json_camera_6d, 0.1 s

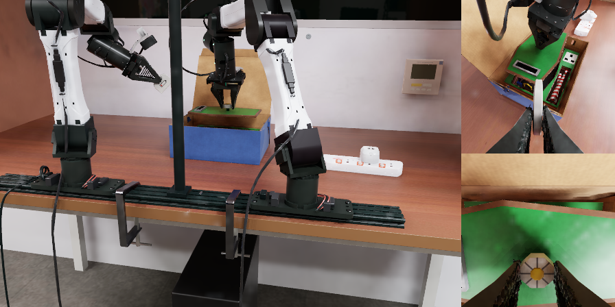R -8 -145 1177, 6 85 53, 97 8 -22, 28. L -209 -211 1121, 83 46 33, 20 30 -93, 7. Camera 367, 1 -95 -31
{"right": {"position": [-0.008, -0.145, 1.177], "rotation": [0.231, -0.528, 0.817, 0.971, 0.077, -0.224], "gripper": 0.028}, "left": {"position": [-0.209, -0.211, 1.121], "rotation": [0.527, -0.835, -0.158, 0.200, 0.303, -0.932], "gripper": 0.007}}

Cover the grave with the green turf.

{"right": {"position": [-0.008, -0.145, 1.177], "rotation": [0.232, -0.529, 0.816, 0.971, 0.077, -0.226], "gripper": 0.000}, "left": {"position": [-0.209, -0.210, 1.121], "rotation": [0.527, -0.835, -0.159, 0.200, 0.303, -0.932], "gripper": 0.000}}
